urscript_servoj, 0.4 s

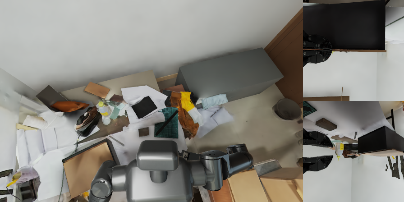R joints -24 -61 107 -113 64 21 -35, 166 -26 206, 42 89 -17, 7 15 99, 22. L joints 53 20 -11 -52 134 6 -96, -76 440 155, 93 37 0, 0 0 100, 0. Camera 28 21 1394, 41 -2 -91, -6 -100 -1
servoj([-0.4204, -1.0700, 1.8623, -1.9659, 1.1211, 0.3717, -0.6048]) # right
rq_move(202) # right
servoj([0.9283, 0.3557, -0.2007, -0.9036, 2.3471, 0.1080, -1.6696]) # left
rq_move(255) # left

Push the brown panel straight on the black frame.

servoj([0.9396, 0.3641, -0.1816, -0.9502, 2.3509, 0.0939, -1.6403]) # left
